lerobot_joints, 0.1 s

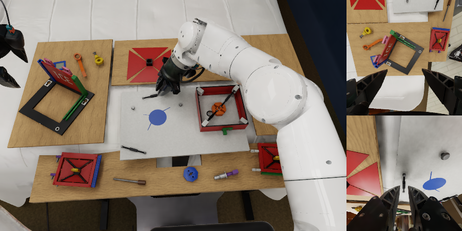R joints 8 -92 -53 -39 -97 1 -63, 520 73 69, -11 49 -86, -98 -22 0, 18. L joints -45 -56 82 -53 -59 -13 -80, 478 447 249, 0 0 -100, -100 -2 0, 83. Camera 89 34 735, 44 -2 -90, -4 -100 0
{"right_j1.pos": 8.2, "right_j2.pos": -92.0, "right_j3.pos": -53.1, "right_j4.pos": -39.2, "right_j5.pos": -97.1, "right_j6.pos": 0.7, "right_j7.pos": -63.5, "right_grip.pos": 22, "left_j1.pos": -44.6, "left_j2.pos": -55.9, "left_j3.pos": 82.4, "left_j4.pos": -52.8, "left_j5.pos": -59.4, "left_j6.pos": -13.1, "left_j7.pos": -80.5, "left_grip.pos": 100}

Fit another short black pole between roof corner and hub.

{"right_j1.pos": 6.8, "right_j2.pos": -93.0, "right_j3.pos": -53.2, "right_j4.pos": -37.9, "right_j5.pos": -97.1, "right_j6.pos": 0.7, "right_j7.pos": -63.1, "right_grip.pos": 22, "left_j1.pos": -44.6, "left_j2.pos": -55.9, "left_j3.pos": 82.4, "left_j4.pos": -52.8, "left_j5.pos": -59.4, "left_j6.pos": -13.1, "left_j7.pos": -80.5, "left_grip.pos": 100}
